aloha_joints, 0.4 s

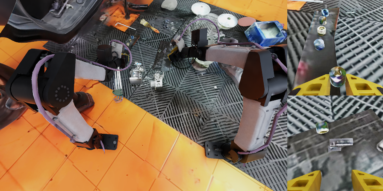R joints 17 139 96 -3 -31 -27, 540 -58 19, 42 66 -62, 83 -55 -2, 36. L joints -5 116 50 36 12 5, 491 233 44, 83 -28 -49, -30 -95 3, 17. Camera 75 68 565, 30 5 -95, 7 -100 -3
[-0.087, 2.033, 0.881, 0.630, 0.205, 0.082, 0.18, 0.293, 2.430, 1.679, -0.061, -0.533, -0.467, 0.38]

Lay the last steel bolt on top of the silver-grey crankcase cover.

[-0.064, 2.053, 0.915, 0.673, 0.181, 0.088, 0.00, 0.304, 2.405, 1.703, -0.045, -0.557, -0.456, 0.39]
